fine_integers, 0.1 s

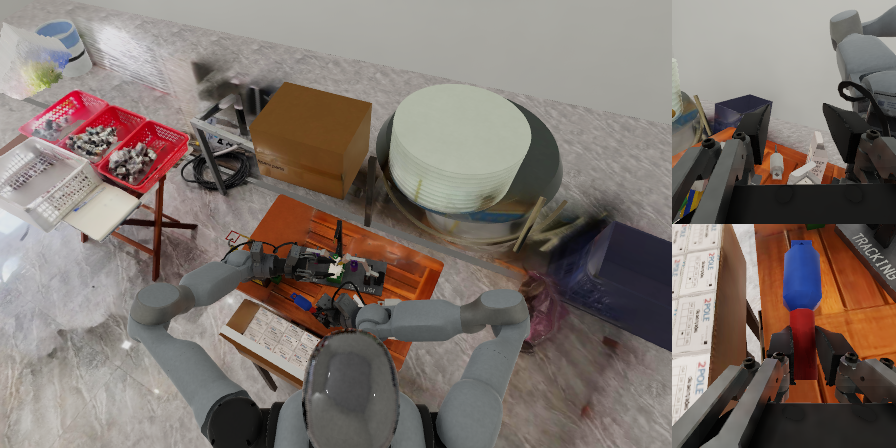R 425 118 45, 38 62 -69, 82 -56 -5, 21. L 483 56 252, -6 -100 5, -98 6 16, 49. Camera -110 4 1338, 57 3 -82, 3 -100 -2
42466,11788,4488,-22804,-11712,-9338,2067,48302,5611,25164,12068,-10808,10645,4905

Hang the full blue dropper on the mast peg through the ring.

42213,11286,5991,-22533,-11476,-9449,0,48315,5612,25178,12067,-10805,10648,5038
